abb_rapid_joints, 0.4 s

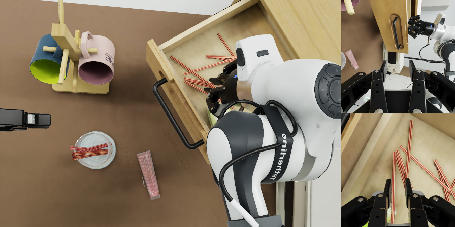R joints -12 18 16 -87 11 114 -62, 693 -289 274, 16 29 -94, 89 -46 1, 23. L joints -2 7 -14 -107 -77 111 18, 591 41 353, 6 -95 -30, 4 -30 95, 44. Camera 553 -140 1010, 10 -8 -99, 5 -99 9
T_ROB_R: MoveAbsJ [-12.0,17.9,16.2,-86.7,11.1,114.5,-61.9], vmax, fine, tool0;
T_ROB_R: g_MoveTo 22.7;
T_ROB_L: MoveAbsJ [-2.4,7.1,-13.6,-106.5,-76.6,110.7,17.7], vmax, fine, tool0;
T_ROB_L: g_MoveTo 44.4;

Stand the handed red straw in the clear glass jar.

T_ROB_R: MoveAbsJ [-12.7,16.0,16.3,-91.2,12.8,117.3,-62.3], vmax, fine, tool0;
T_ROB_R: g_MoveTo 23.4;
T_ROB_L: MoveAbsJ [-2.5,9.1,-14.1,-106.5,-80.2,110.4,21.7], vmax, fine, tool0;
T_ROB_L: g_MoveTo 44.8;
